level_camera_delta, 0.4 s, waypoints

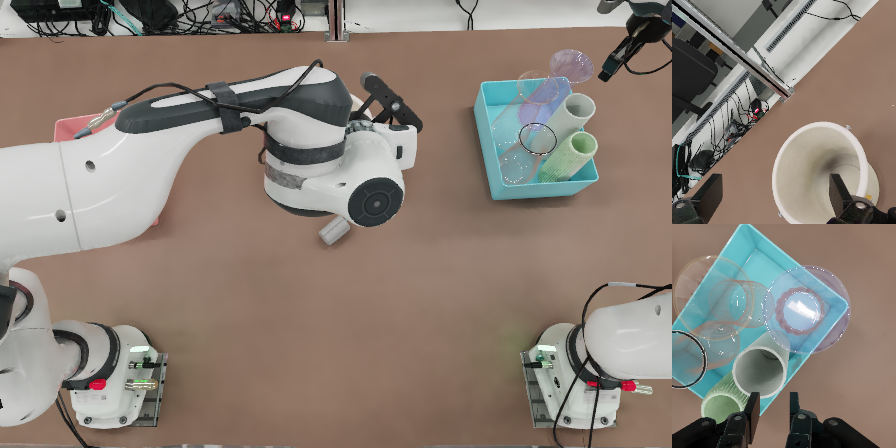R 586 761 641, -1 100 -3, 75 3 66, 26. L 4 671 481, -9 59 80, 71 60 -37, 86. Camera 1057, -2 94 35, 100 2 0

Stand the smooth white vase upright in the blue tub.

done
